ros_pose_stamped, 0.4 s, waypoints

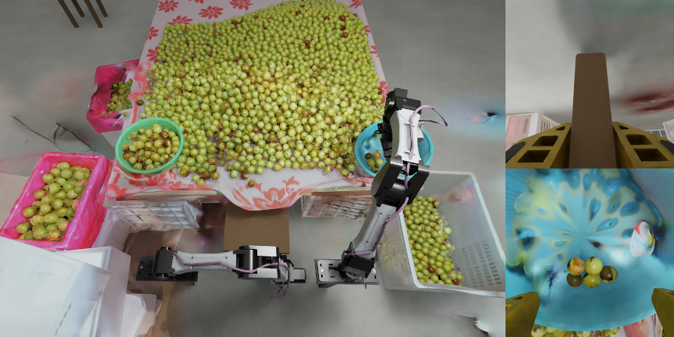R 415 -485 537, 4 -37 -93, -100 -2 -3, 94. L 103 -89 84, 60 2 -80, 2 100 4, 28. Camera -137 6 1364, 48 1 -88, 2 -100 -1
right_pose: {position: {x: 0.4146, y: -0.4850, z: 0.5373}, orientation: {x: 0.699, y: -0.689, z: 0.145, w: 0.121}}
right_gripper: {position: 0.0939}
left_pose: {position: {x: 0.1029, y: -0.0890, z: 0.0843}, orientation: {x: 0.015, y: 0.949, z: 0.018, w: 0.314}}
left_gripper: {position: 0.0280}

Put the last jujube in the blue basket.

right_pose: {position: {x: 0.4148, y: -0.4849, z: 0.5375}, orientation: {x: 0.700, y: -0.689, z: 0.145, w: 0.121}}
right_gripper: {position: 0.0944}
left_pose: {position: {x: 0.1096, y: -0.1023, z: 0.0712}, orientation: {x: 0.012, y: 0.953, z: -0.008, w: 0.303}}
left_gripper: {position: 0.0173}
